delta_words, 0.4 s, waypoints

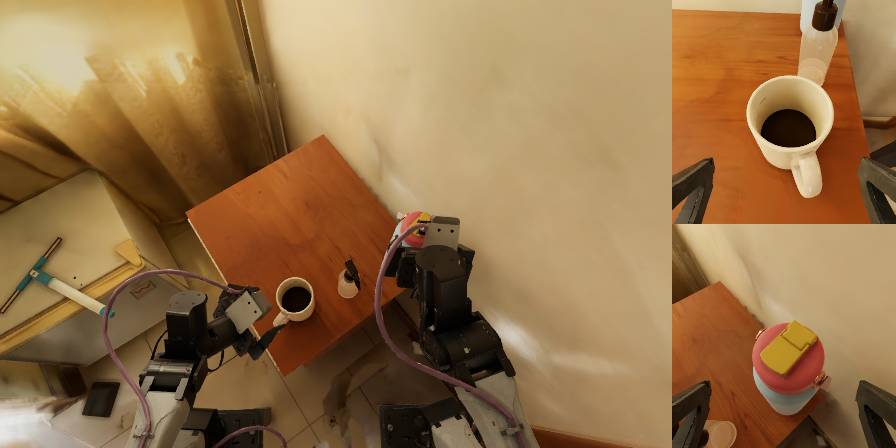R 168 651 241, 6 56 83, 100 1 -8, 90. L -131 796 148, 64 58 50, 62 0 -78, 90. Camera 927, 1 92 39, 100 -2 0

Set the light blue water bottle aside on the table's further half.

R right 6 down 52 away 56 ccw 1 tipright 1 L tipaway 0
